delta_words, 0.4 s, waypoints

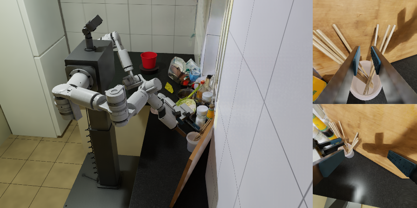R 141 878 1052, 65 76 3, 5 0 -100, 94. L 243 992 1187, 66 28 -70, -73 1 -68, 22. Camera 1165, 0 56 83, 100 0 0

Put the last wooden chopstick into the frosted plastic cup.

R left 1 down 2 away 2 tipaway 0 open 1 L left 22 up 27 away 30 tipaway 4 ccw 1 tipleft 4 open 36
